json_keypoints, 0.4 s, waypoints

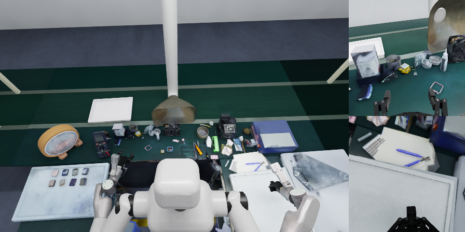R 131 -531 200, 50 -3 -87, 29 -94 20, 0. L 364 340 127, 94 -22 -27, -23 -97 -2, 70. Camera -119 5 1295, 55 1 -83, -2 -100 -2
{"right": {"points": [70.8, -526.9, 303.9, 127.8, -521.4, 198.0, 133.5, -540.1, 202.0]}, "left": {"points": [251.5, 366.6, 159.4, 353.5, 296.4, 126.4, 374.6, 383.8, 128.3]}}

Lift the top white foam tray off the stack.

{"right": {"points": [73.2, -500.4, 236.7, 155.7, -510.0, 149.5, 162.0, -526.0, 159.5]}}
